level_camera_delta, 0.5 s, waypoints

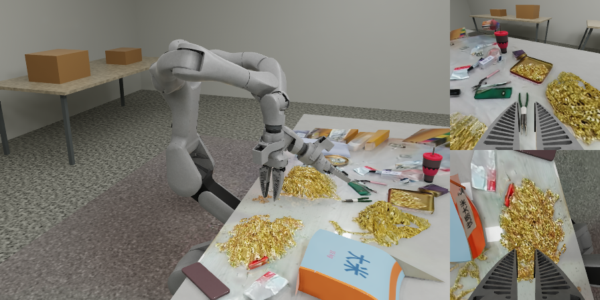R 162 667 1361, 0 100 0, -78 0 63, 34. L 511 729 1651, 81 58 13, 16 0 -99, 30. Base. Camera 849, 0 34 94, 100 0 0

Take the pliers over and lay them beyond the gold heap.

done
